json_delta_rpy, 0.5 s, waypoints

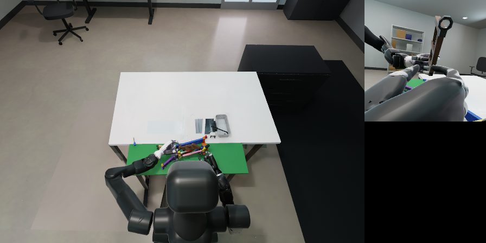R 362 -96 187, 30 91 28, 93 -34 14, 21, tips 2 92 166, 2 133 185, -10 96 122, -27 101 119, -48 106 117. L 420 18 193, -24 -96 14, 97 -23 10, 11, tips -4 108 162, -3 141 170, 7 110 114, 24 113 115, 42 111 114. Camera -88 40 1249, 56 -3 -83, -4 -100 1

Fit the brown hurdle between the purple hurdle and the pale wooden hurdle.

{"right": {"position": {"x": 3.6, "y": 10.9, "z": 5.2}, "rotation": {"roll": 0.1, "pitch": -0.2, "yaw": 0.5}, "grip": 0.28, "thumb": {"thumb_x": 0.0, "thumb_y": 0.8, "thumb_z": -0.3}, "index": {"index_x": 0.0, "index_y": -0.2, "index_z": 0.0}}, "left": {"position": {"x": -20.8, "y": -8.9, "z": -17.7}, "rotation": {"roll": -4.8, "pitch": -1.1, "yaw": -5.6}, "grip": 0.00, "thumb": {"thumb_x": 0.0, "thumb_y": -0.2, "thumb_z": 0.1}}}
